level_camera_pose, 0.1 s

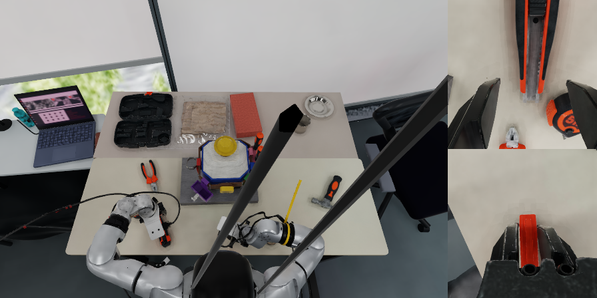R 20 945 187, -46 87 20, 39 0 92, 15. L -242 925 237, 1 100 1, -91 1 -41, 52. Camera 981, 0 87 49, 100 0 0
R505736297454587520539500592015 L440731309501600501409501459052

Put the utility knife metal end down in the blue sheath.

R505736297453586521540499592000
